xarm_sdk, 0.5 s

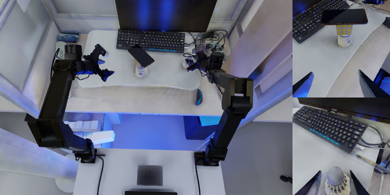R 530 -223 132, 76 51 -40, 55 -83 -1, 46. L 373 213 238, 51 -58 -63, -74 -67 1, 77. Camera -140 25 930, 46 0 -89, 2 -100 1
right.set_servo_cartesian([530.2, -223.2, 132.2, -178.5, -66.7, 32.2])
right.set_gripper_position(449)
left.set_servo_cartesian([373.3, 213.2, 238.1, 178.9, -50.8, -47.2])
left.set_gripper_position(748)

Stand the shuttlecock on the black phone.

right.set_servo_cartesian([532.3, -223.1, 131.2, -178.4, -66.7, 31.5])
right.set_gripper_position(447)
left.set_servo_cartesian([373.1, 213.1, 238.3, 178.9, -50.8, -47.2])
left.set_gripper_position(758)
